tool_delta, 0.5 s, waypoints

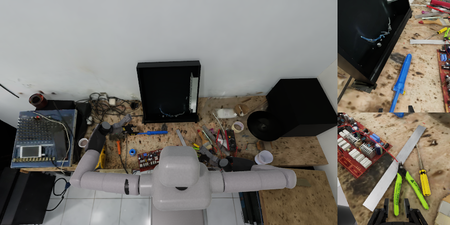R 198 1308 367, -57 69 44, 61 0 79, 28. L -268 1215 538, 63 72 30, 43 0 -90, 49. Camera 1345, -1 87 49, 100 2 0

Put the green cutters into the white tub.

R482501521500500500498 L500500500500500500501
